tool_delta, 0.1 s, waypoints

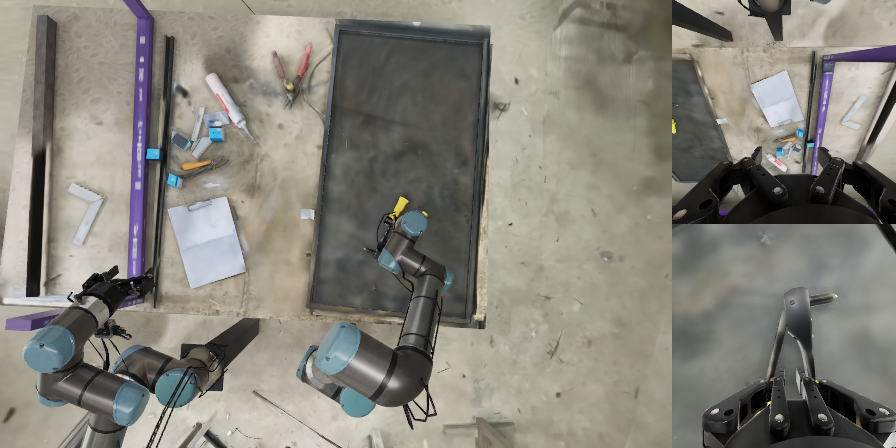R 232 1376 93, 0 100 0, -84 0 54, 22. L -527 970 -38, 2 88 47, -100 -1 6, 88. Camera 1393, 0 100 9, 100 0 0

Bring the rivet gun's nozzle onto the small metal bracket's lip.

R500499487499500500517
